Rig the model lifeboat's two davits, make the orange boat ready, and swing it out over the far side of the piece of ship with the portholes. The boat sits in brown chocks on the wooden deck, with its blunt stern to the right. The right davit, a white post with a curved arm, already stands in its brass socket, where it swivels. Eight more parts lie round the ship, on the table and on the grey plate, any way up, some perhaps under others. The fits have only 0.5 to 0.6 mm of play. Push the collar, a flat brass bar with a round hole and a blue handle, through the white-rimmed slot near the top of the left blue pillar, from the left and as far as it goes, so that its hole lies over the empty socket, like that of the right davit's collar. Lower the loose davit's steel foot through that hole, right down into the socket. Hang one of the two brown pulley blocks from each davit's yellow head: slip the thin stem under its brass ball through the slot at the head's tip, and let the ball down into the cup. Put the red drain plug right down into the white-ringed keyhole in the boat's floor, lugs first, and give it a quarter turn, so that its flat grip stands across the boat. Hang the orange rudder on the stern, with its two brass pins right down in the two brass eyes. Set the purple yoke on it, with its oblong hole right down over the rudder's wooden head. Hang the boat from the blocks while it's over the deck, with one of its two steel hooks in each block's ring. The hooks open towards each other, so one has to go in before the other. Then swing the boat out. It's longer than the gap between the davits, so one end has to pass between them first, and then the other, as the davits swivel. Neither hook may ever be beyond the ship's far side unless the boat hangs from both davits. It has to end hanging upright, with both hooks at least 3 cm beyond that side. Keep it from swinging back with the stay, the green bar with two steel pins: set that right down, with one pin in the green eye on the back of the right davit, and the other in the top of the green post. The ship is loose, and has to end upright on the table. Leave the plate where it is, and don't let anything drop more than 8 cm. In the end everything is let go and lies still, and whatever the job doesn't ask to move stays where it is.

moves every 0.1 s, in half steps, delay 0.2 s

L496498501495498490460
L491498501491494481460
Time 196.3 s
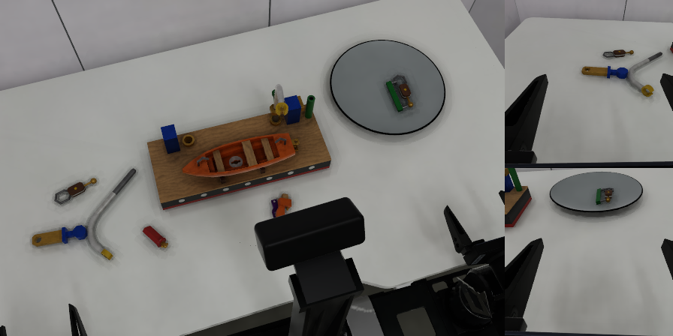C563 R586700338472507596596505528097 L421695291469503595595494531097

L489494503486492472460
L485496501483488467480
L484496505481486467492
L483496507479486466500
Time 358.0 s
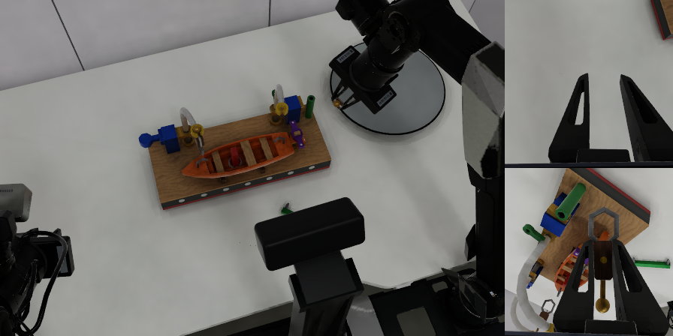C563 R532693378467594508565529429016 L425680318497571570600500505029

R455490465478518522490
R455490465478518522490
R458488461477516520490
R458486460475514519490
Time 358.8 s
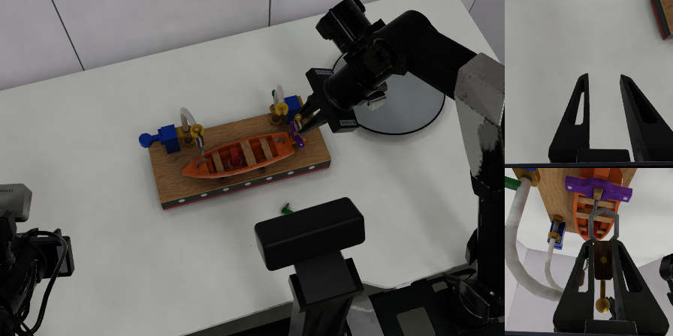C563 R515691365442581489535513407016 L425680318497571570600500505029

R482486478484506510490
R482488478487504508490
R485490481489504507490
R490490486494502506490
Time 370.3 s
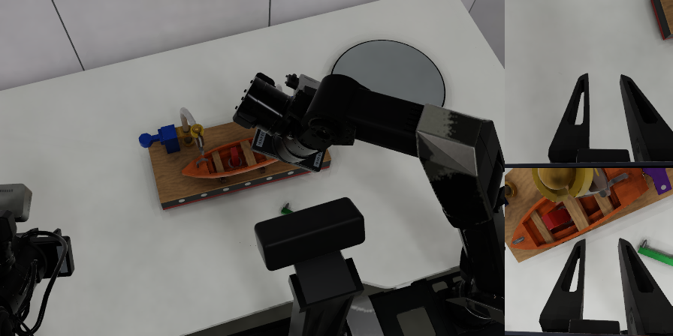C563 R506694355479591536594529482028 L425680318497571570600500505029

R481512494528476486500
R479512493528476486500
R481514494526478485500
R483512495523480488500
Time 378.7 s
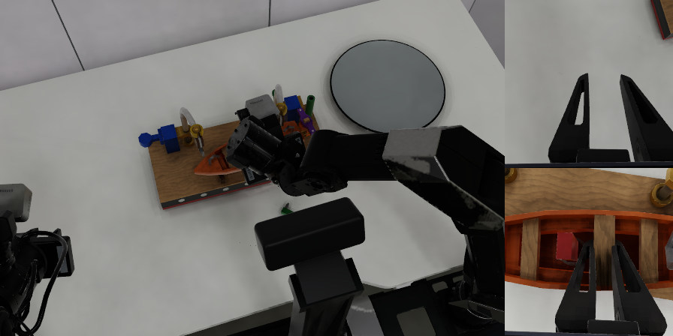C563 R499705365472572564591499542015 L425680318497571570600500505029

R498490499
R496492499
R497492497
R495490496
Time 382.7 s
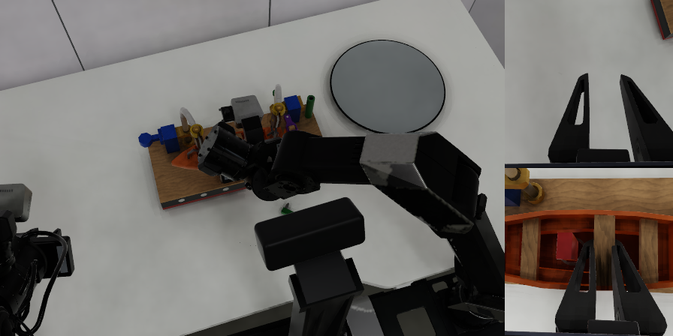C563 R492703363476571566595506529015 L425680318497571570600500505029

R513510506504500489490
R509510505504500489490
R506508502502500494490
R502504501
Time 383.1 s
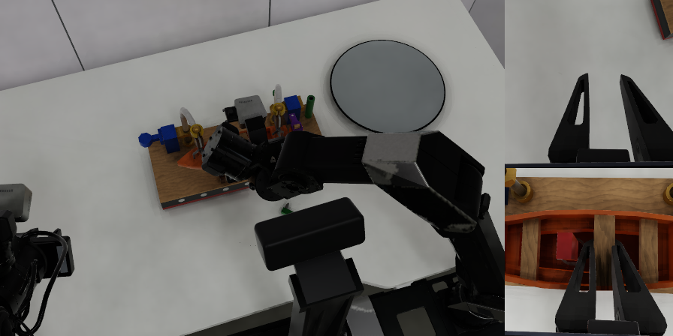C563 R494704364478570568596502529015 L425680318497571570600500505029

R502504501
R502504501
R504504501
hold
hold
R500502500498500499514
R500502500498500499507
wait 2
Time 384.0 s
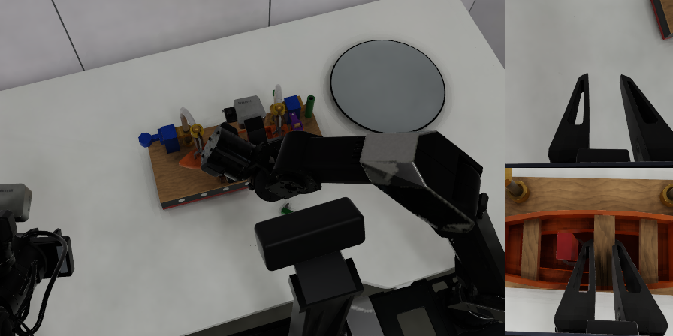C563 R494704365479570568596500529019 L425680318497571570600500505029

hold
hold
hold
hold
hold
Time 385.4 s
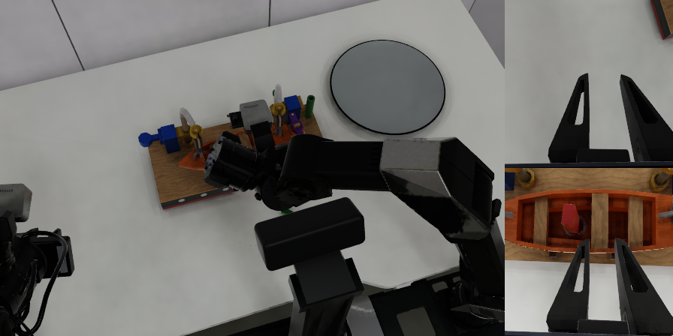C563 R497697358480571567596500529022 L425680318497571570600500505029

hold
hold
R515492505 L504500520504504501472
R533484508500498500500 L511500539508506502472
R553478512500496500500 L521502559511508504484
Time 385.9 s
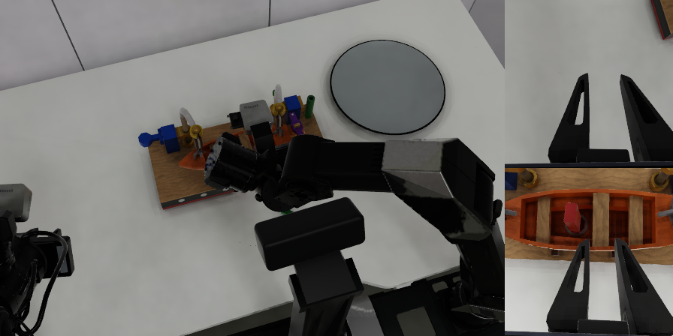C563 R497697357479571567596500529022 L425680318497571571600500504023

R565476514500496500500 L531506568514512502500
R561480513498496499500 L529508560512512502500
R562482509497496501500 L532510556512510502500
R568484509499496502500 L540508561515510500500
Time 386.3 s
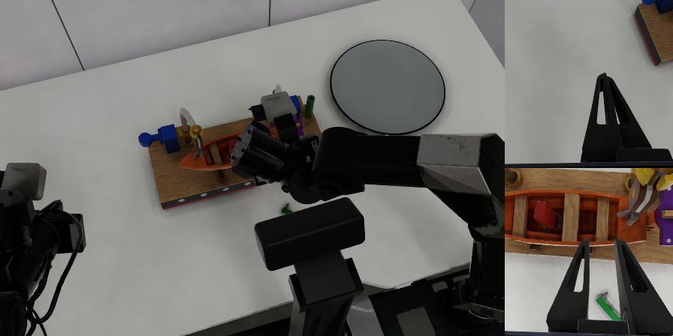C563 R506693359477571567595499533022 L429678329499563578600502499000

R571484508500496500500 L544508560513512500500
R572486504500496500500 L550512554513512500500
R575490503500494500500 L556512554515510499500
R573492500502494501500 L556512547513512498500
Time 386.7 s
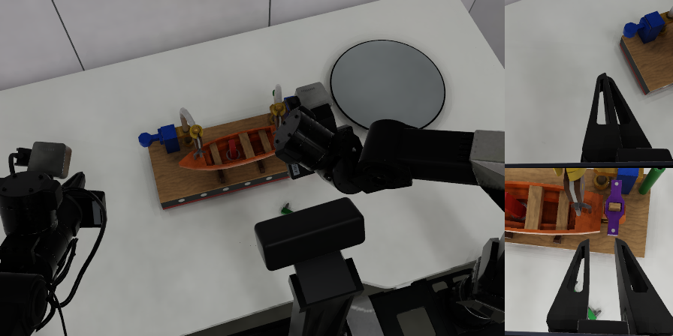C563 R518689359475571565593499537022 L436678340504554584600503493000

R573492506499496502500 L562512543513512498500
R574492511497496501500 L567510540516512497500
R570490516498498499500 L567512534514512496500
R570488516496498499500 L567514526512512495500
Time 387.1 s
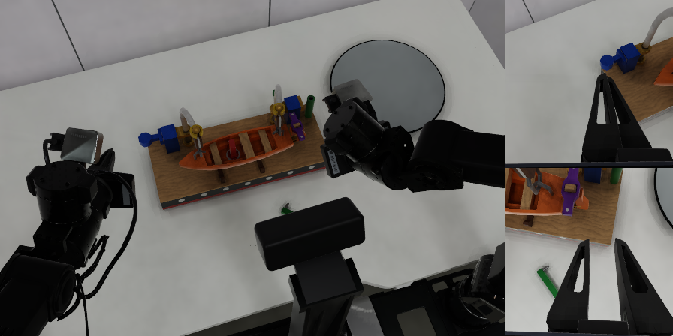C563 R531688360471572563591499542022 L447678349511542590599503487000

R575488515496498499500 L571512522514512494500
R573488515496500499500 L567512519513512493500
R575486509497498501500 L553516519508508496500
R572486506499496502500 L540516521505506497500
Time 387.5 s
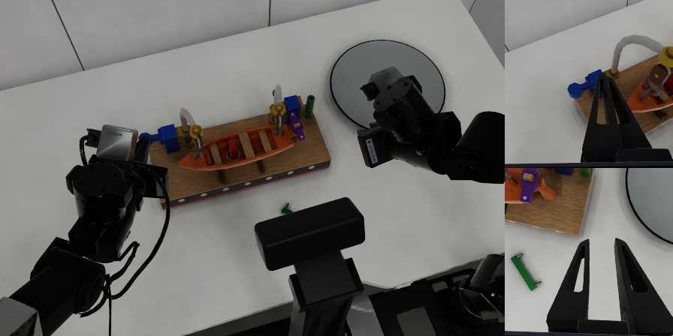C563 R544685362469573561589500545022 L459677354519531593598501480000

R570486503 L532514518
R546492502 L519514512501502498500
R536496499502500501500 L510512514
R533496494 L505508516
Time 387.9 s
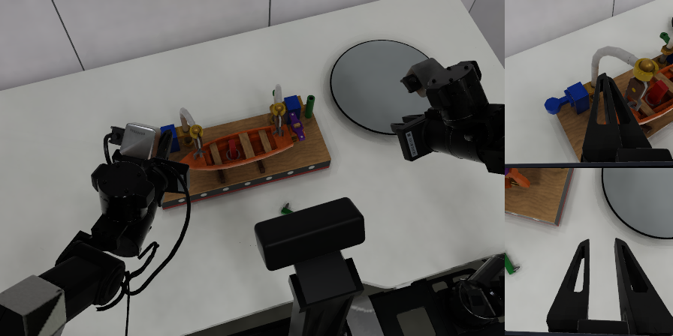C563 R555682363467573560588500548022 L466679357523527594597500476000

R535494494502498501500 L503512518
R529494494 L503508518
R526498498 L501504515
R516500497 L501502509
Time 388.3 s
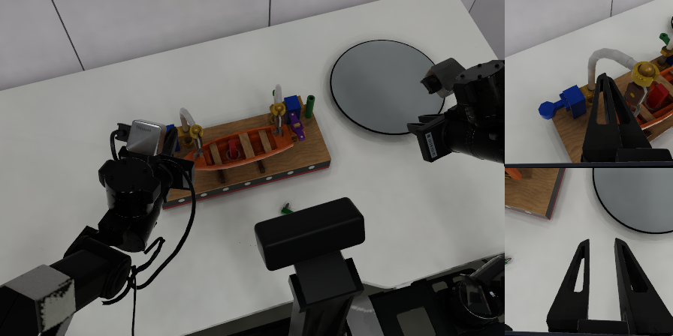C563 R561681362465572560586500551022 L468680359523527594597500476000

R513500498502500501500 L499502504
R514498496
R516498495
R516496495502498501500
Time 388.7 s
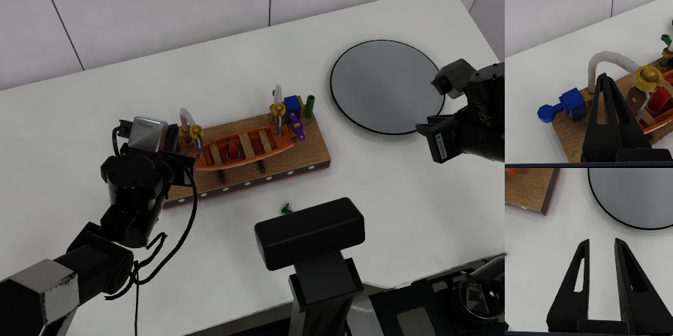C563 R564680361465572560586500551022 L468681361523527594597500476000

R514498496
R511500499
R504504499
R503504499
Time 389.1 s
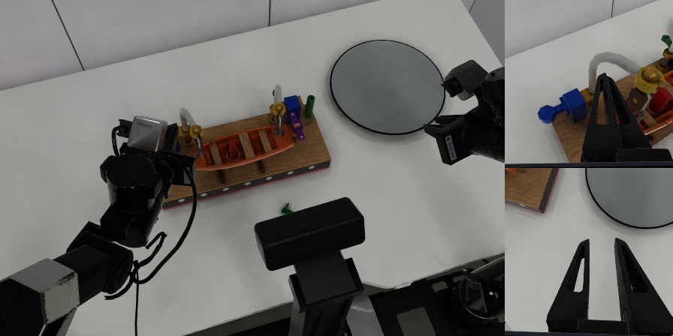C563 R566679361463570561585499552022 L468681361523526594597500476000

R501504498
hold
hold
hold
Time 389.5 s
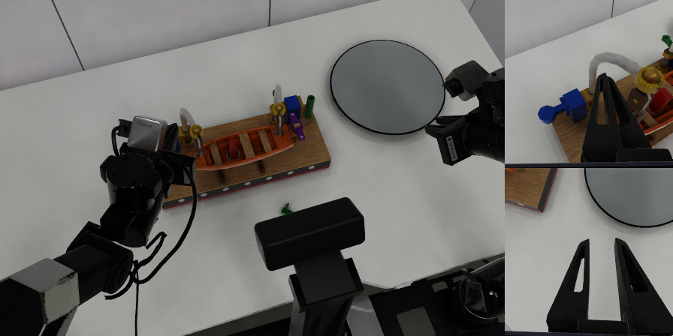C563 R566679360464571561585499552022 L468681361523526594597500476000

hold
L508500502
L515500505
L521500507
L521502507
L516502503500498500500
L512502502
L512502502500498500500
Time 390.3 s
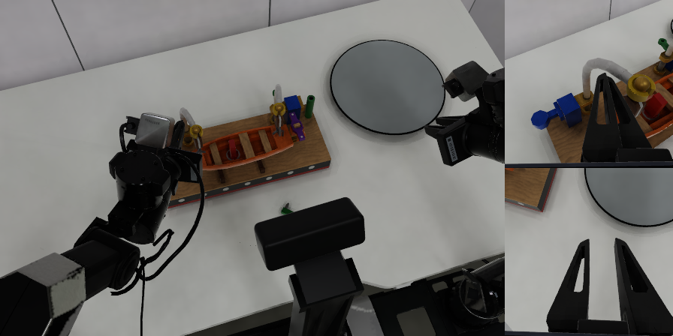C563 R566680360464571560585499552022 L470681362523526594597500477000

L512500502500496500500
L516500503498494499500
L518500504498494499500
L522502505499492502500
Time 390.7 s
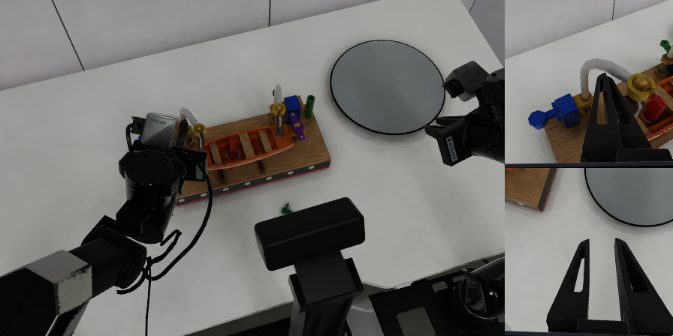C563 R566680360464571560585499552022 L471681363519526595598500480000

L523504507499490502500
L526504510498490499500
L525506512498490499500
L525506514497490501500
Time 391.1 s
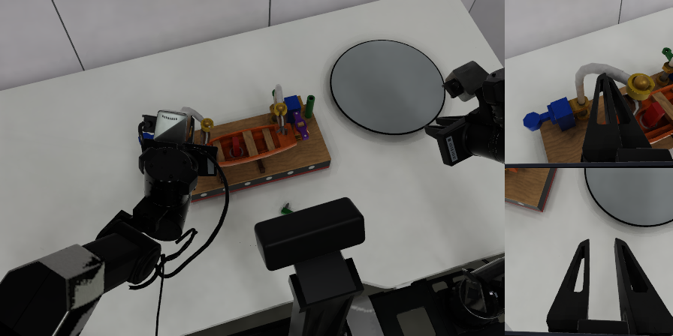C563 R566680360464571560585499552022 L474680364512525596599500487000

L524506516497488501500
L521506519497488501500
L521506519497488501500
L516506522497488501500
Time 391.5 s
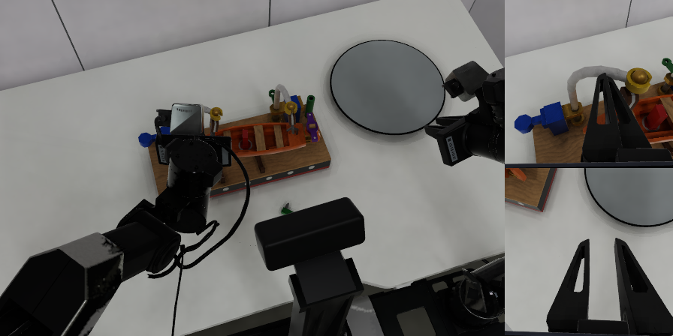C563 R566680360464571560585499552022 L477680367503526597600499497000

L516506522499488502500
L512508523500488500500
L510508522498488499500
L506508521497488501500
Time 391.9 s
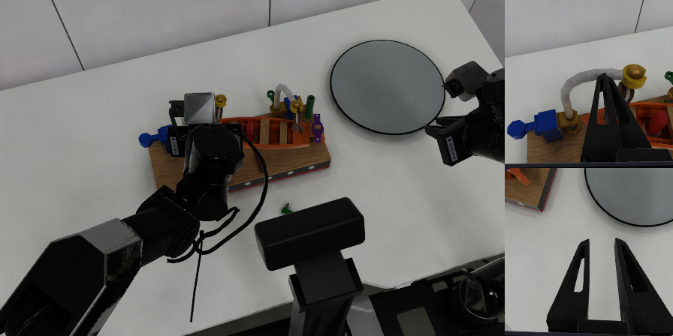C563 R566680360464571560585499552022 L479680371494525597600499506000

L505506523497488501500
L504506522497486501500
L499506523499486502500
L497506524499488502500
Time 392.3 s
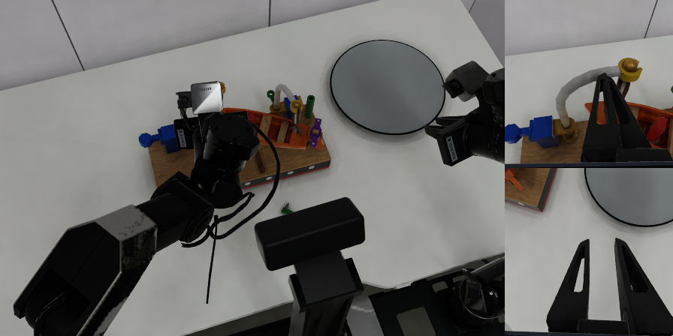C563 R566680360464571560585499552022 L479680376486526595599499515000

L493506523497486501500
L489506522497486501500
L487504521499486502500
L486506519500486500500
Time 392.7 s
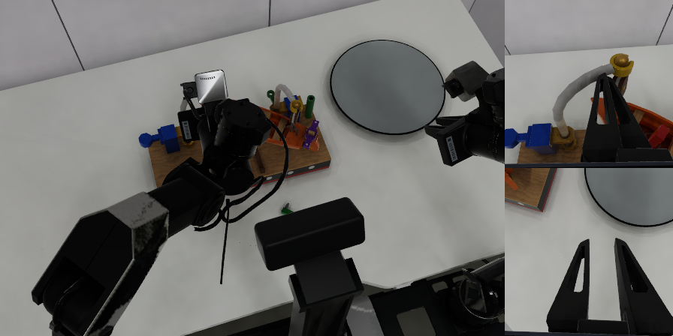C563 R566680360464571560585499552022 L478680380477526594597499524000

L484506518498486499500
L480506517497486501500
L478504516497484501500
L477504514499484502500
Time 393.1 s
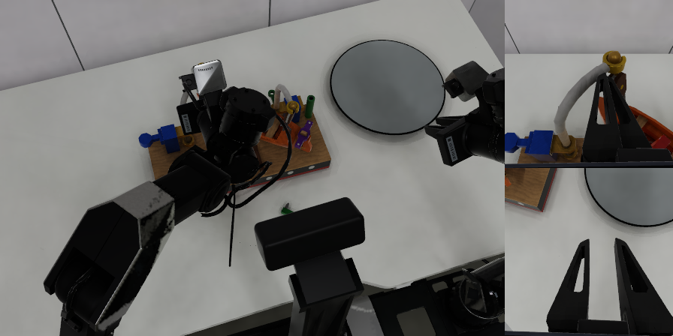C563 R566680360464571560585499552022 L476680383469526591595499533000

L476504511499486502500
L475504507497486501500
L473504506497484501500
L475502505500484500500
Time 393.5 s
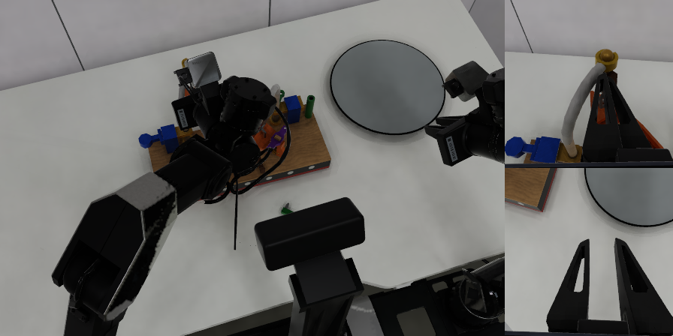C563 R566680360464571560585499552022 L471681386460526588591499542000

L476502503500486500500
L477502499497488501500
L478502497497486501500
L482500496499488502500
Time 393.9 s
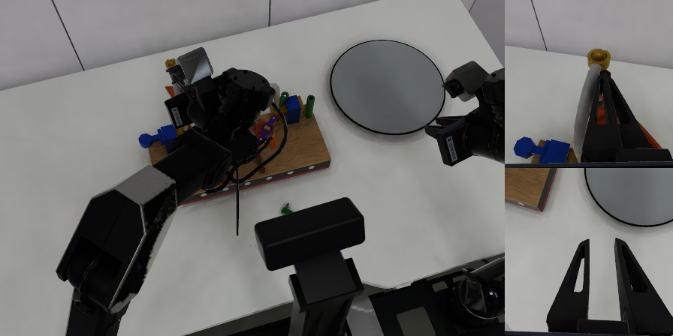C563 R566680360464571560585499552022 L467681386452527583586499550000

L486502498499490502500
L488502498499492502500
L488502498499494502500
L492502498
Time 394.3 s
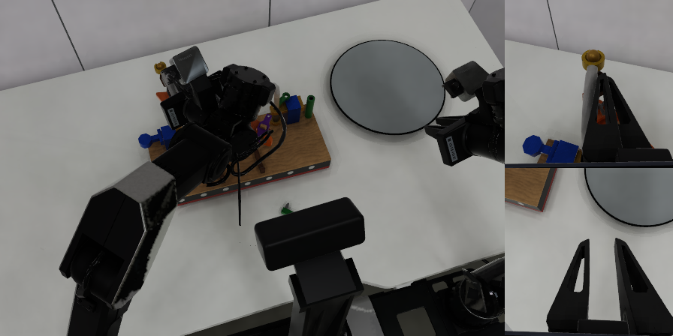C563 R566680360464571560585499552022 L464681386446526580583499556000

L494500498498496499500
L496500499
hold
L508498502
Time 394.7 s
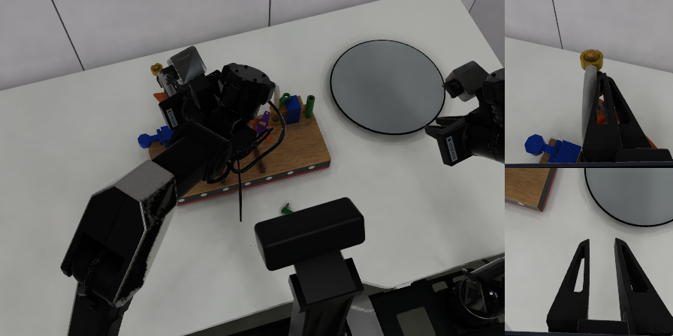C563 R566680360464571560585499552022 L463681386444527578581499558000

L517494505
L523482499
L526472491
L523470488
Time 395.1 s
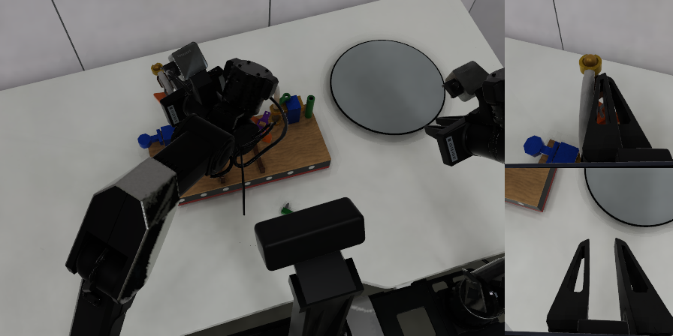C563 R566680360464571560585499552022 L464680386443527577580500559000

L518472491
L513486493
L507496498
L504502499
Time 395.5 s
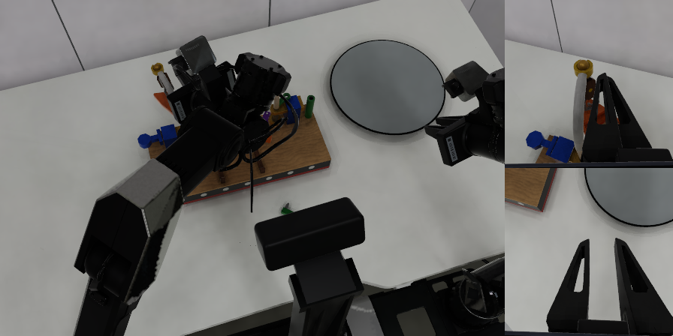C563 R566680360464571560585499552022 L467675385443527578581499559000

hold
hold
hold
hold
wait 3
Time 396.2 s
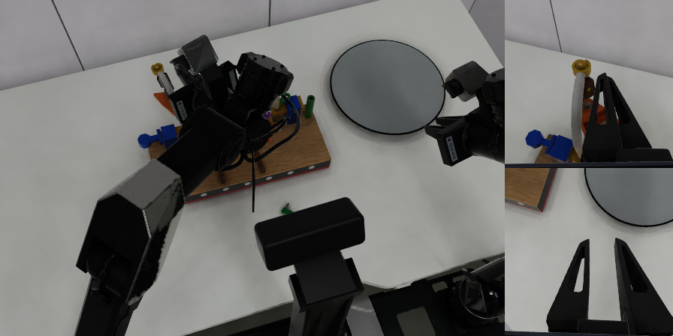C563 R566680360464571560585499552022 L467675385443527578581500559000

hold
L521496494500508500500
L542494488500516500500
L563490480500524500500
L569482474501528498500
L562480476501524498500
L562488471501524498500
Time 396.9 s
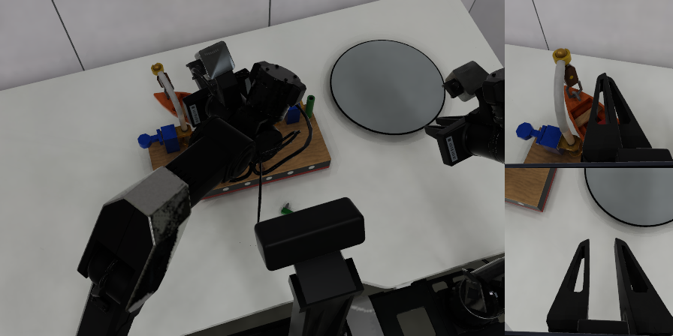C563 R566680360464571560585499552022 L476675382452528583587501550000

L565500468501528498500
L563506467501528498500
L558510464503526499500
L553514464503524499500
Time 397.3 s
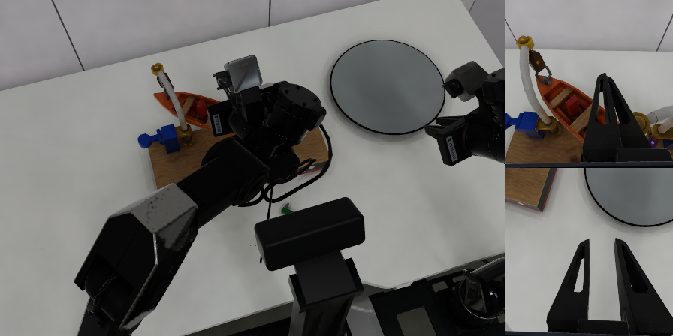C563 R566680360464571560585499552022 L489674377468528590594501534000

L546518466502522501500
L531510476502514501500
L524510484502512501500
L524512491502514501500
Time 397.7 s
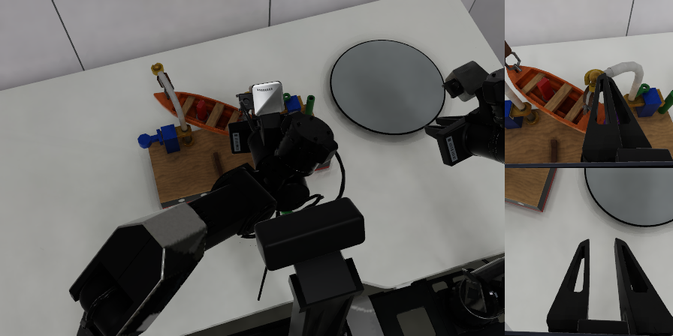C563 R566680360464571560585499552022 L498677372481527594598500519000

L521514492500512500500
L513508493500508500500
L505502504
L498502512
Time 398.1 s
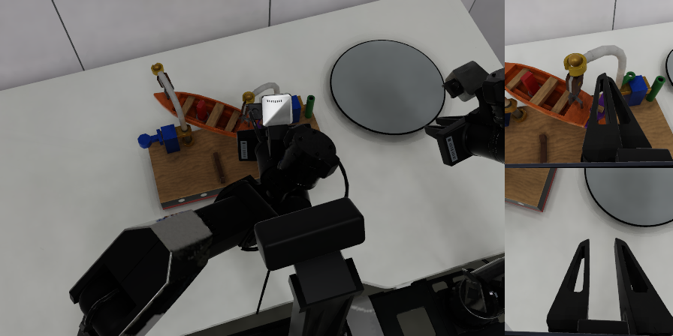C563 R566680360464571560585499552022 L503680370488527596599501512000

L495502515
L492504518
L496504520
L497502516
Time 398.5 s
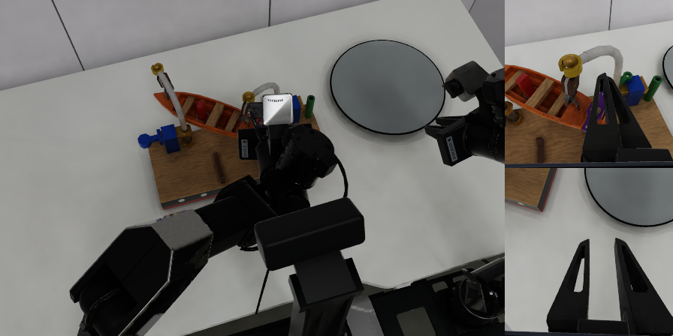C563 R566680360464571560585499552022 L503681371490527596599501510000

L497502510
L498500506
L497498503
L497498503
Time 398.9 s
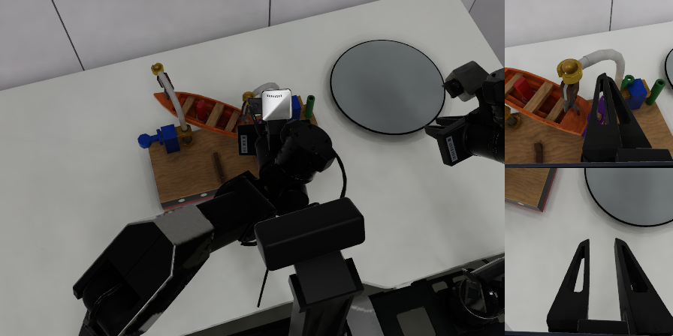C563 R566680360464571560585499552022 L503681373490527596599501510000

L497498503
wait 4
L494498506
L489498513501498498500
L488498513
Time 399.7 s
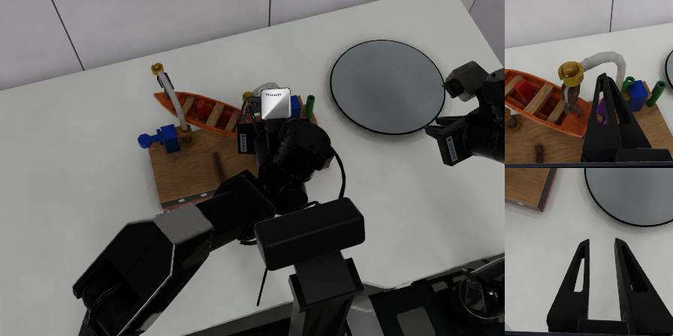C563 R566680360464571560585499552022 L503681373490526596599501510000

L493500508
L494500505
L494500505500502500500
L491500508
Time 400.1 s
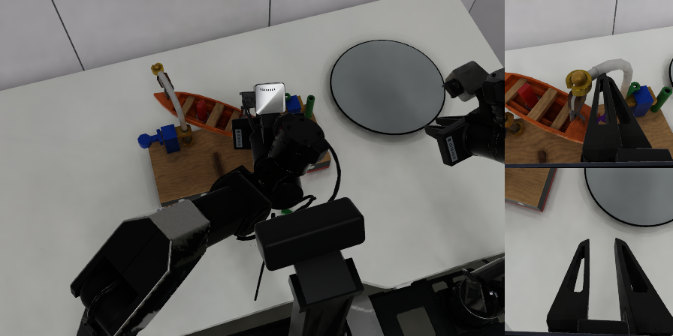C563 R566680360464571560585499552022 L501680375490526596599500511000

L489502509500504500500
L486500512
L483500514500504500500
L484498516
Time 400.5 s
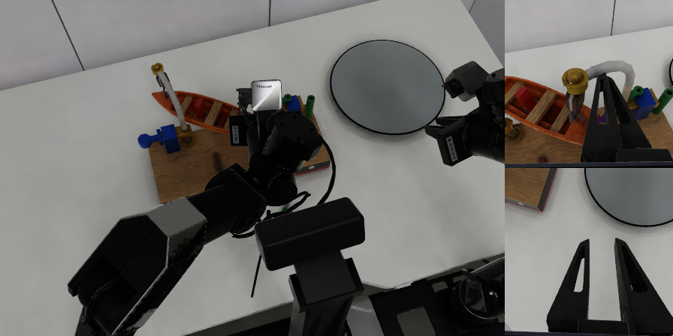C563 R566680360464571560585499552022 L500681377492526596600500508000

L484500518500504500500
L485500520
L486500523500504500500
L490500524
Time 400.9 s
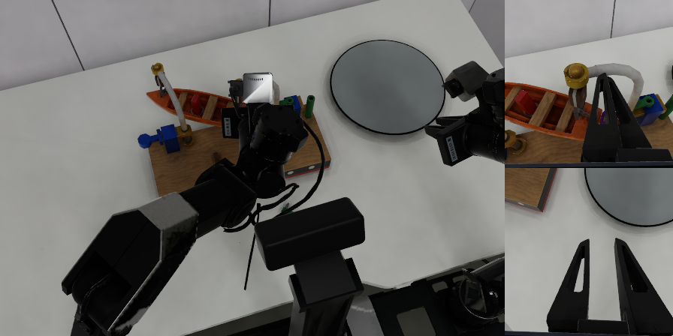C563 R566680360464571560585499552022 L497681380495526596600500505000

L492500525500504500500
L497502524
L497504524500504500500
L501504523
